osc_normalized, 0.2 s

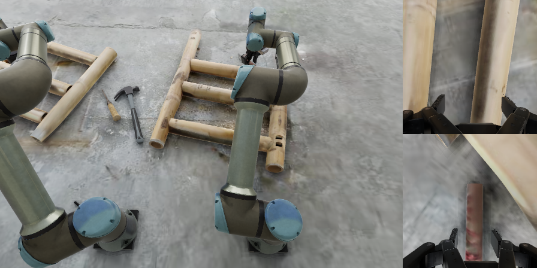R 888 -304 19, 7 -9 -99, -61 79 -12, 54. L 634 746 116, 0 0 -100, 97 -24 0, 87. Camera -155 -17 952, 52 -1 -85, 1 -100 2

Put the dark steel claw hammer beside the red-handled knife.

[0.000, 0.000, 0.033, 0.000, 0.000, 0.000, -0.24, 0.000, 0.000, 0.000, 0.000, 0.000, 0.000, -1.00]
